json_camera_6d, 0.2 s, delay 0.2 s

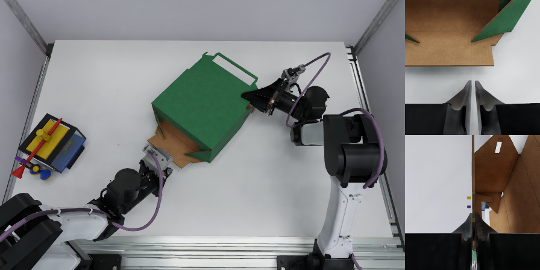R 134 -118 864, -85 -47 23, 3 39 92, 3. L -100 107 854, 58 -46 67, 77 58 -27, 0. Camera 860, 0 -42 -91
{"right": {"position": [0.134, -0.118, 0.864], "rotation": [0.525, -0.788, 0.320, 0.028, 0.392, 0.920], "gripper": 0.003}, "left": {"position": [-0.100, 0.107, 0.854], "rotation": [0.264, -0.670, -0.694, 0.770, 0.579, -0.266], "gripper": 0.000}}

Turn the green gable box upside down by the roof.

{"right": {"position": [0.134, -0.118, 0.864], "rotation": [0.525, -0.788, 0.320, 0.028, 0.392, 0.920], "gripper": 0.000}, "left": {"position": [-0.090, 0.100, 0.855], "rotation": [0.265, -0.672, -0.691, 0.771, 0.578, -0.268], "gripper": 0.000}}
